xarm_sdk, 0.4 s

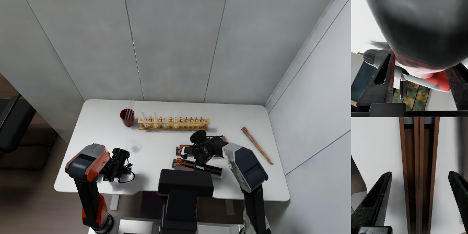R 283 -84 80, 3 21 -98, 99 -17 0, 64. L 235 374 31, 29 52 -81, -94 0 -34, 53. Camera -92 4 1042, 56 3 -83, 8 -100 1
right.set_servo_cartesian([283.1, -83.8, 79.7, -179.8, -12.3, 80.2])
right.set_gripper_position(578)
left.set_servo_cartesian([234.9, 374.5, 30.9, -157.4, 29.1, -78.7])
left.set_gripper_position(472)

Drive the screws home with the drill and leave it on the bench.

right.set_servo_cartesian([283.0, -84.0, 79.5, -179.8, -12.3, 80.2])
right.set_gripper_position(584)
left.set_servo_cartesian([228.9, 379.7, 29.0, -158.8, 30.9, -79.5])
left.set_gripper_position(116)
